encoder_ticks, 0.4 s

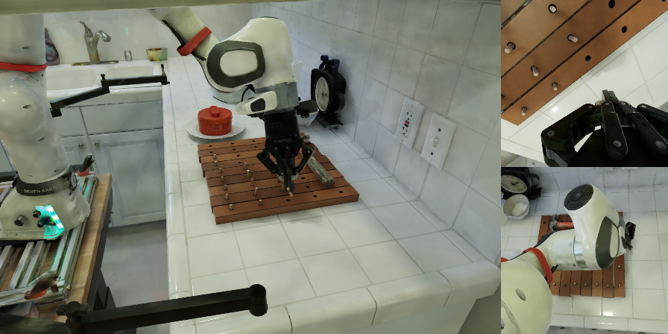R joints 16 14 -35 -124 -18 145 122, 563 -233 89, 8 -34 -94, 80 -54 27, 4. Camera 344 -796 500, 19 83 -52, 97 -23 0
2232,2202,1651,638,1841,3695,3442,4

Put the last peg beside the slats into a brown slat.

2310,2237,1657,699,1709,3530,3421,0
